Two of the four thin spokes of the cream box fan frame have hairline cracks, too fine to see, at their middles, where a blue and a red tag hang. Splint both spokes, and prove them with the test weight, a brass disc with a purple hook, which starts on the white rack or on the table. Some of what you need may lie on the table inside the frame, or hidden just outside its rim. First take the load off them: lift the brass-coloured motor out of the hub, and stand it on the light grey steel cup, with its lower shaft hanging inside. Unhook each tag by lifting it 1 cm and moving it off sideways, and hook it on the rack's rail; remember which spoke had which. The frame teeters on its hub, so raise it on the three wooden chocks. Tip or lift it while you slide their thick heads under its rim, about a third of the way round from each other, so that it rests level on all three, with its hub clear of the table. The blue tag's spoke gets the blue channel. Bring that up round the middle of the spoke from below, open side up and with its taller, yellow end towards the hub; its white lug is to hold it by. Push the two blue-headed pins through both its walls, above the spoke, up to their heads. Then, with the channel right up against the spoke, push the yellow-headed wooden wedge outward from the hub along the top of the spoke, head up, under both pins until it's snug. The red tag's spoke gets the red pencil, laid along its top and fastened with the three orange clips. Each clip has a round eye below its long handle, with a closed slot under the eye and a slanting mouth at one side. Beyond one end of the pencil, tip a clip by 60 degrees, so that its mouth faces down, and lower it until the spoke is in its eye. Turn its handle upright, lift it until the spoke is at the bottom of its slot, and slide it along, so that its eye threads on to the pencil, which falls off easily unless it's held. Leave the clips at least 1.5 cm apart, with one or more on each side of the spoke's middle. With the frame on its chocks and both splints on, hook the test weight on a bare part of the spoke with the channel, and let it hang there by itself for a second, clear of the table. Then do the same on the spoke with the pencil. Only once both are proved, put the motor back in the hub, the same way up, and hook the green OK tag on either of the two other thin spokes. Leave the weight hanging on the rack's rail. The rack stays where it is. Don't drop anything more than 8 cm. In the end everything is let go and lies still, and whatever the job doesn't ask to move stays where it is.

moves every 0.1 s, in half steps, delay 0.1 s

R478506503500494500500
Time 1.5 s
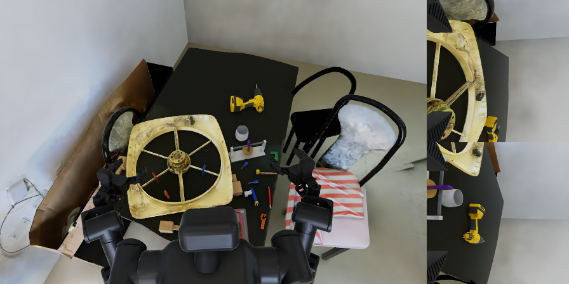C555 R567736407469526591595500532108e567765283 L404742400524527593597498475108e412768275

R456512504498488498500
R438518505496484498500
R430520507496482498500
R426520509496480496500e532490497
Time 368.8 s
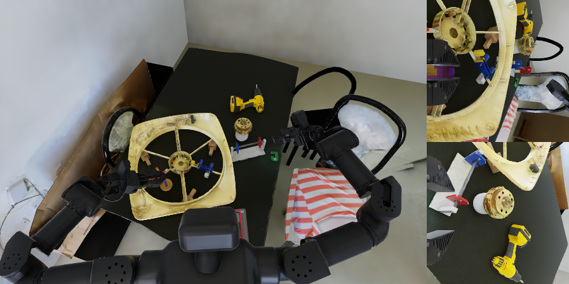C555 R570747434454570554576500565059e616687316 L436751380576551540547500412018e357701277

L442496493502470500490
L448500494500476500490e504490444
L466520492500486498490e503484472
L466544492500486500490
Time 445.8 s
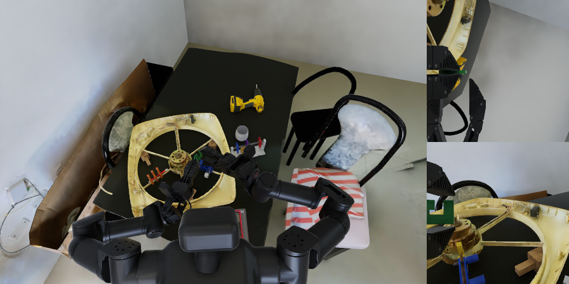C555 R479744406427538557523592468047e601719329 L472744398535495594588466466005e375734308

R514496493e509506486
R510498496e507510486
R504500498
hold
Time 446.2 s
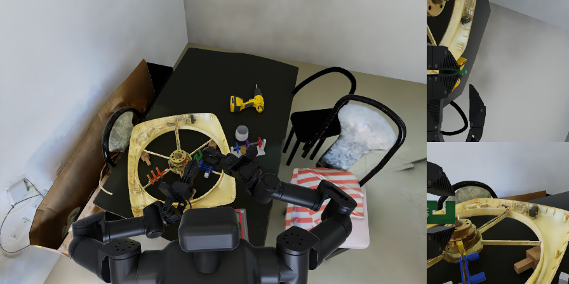C555 R481743405427538557523592467047e603720327 L472744398535495594588466466005e375734308

hold
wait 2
R518502505 L484500507492502504496
R536502510 L469502515486502507496
R559504519 L457494520483502513496
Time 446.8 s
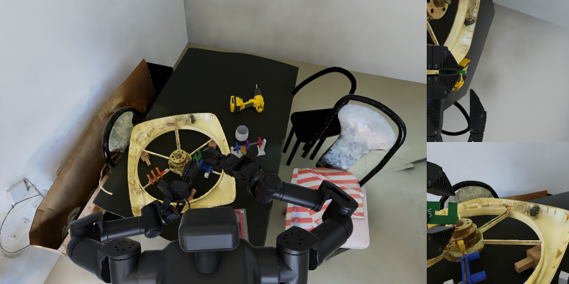C555 R484743405427538556523592468047e605718325 L469745400535502593588466467005e372730307

R571506523 L457494520479504515496
R571506523 L457488520481504513496
R573506523e528484463 L459488520483506513496
R573506523e526484463 L457492522481506515496
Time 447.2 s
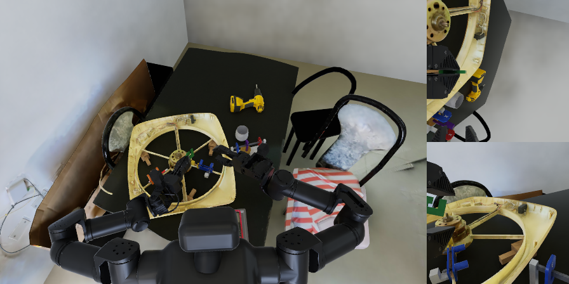C555 R497744408426538556523592468047e611713318 L461746404538521590590470469005e364718303

R571508525 L457490522481504515496
R571506523 L459486522483504515496
R573506523 L455488524481504515496
R573506523 L455488524483502513496
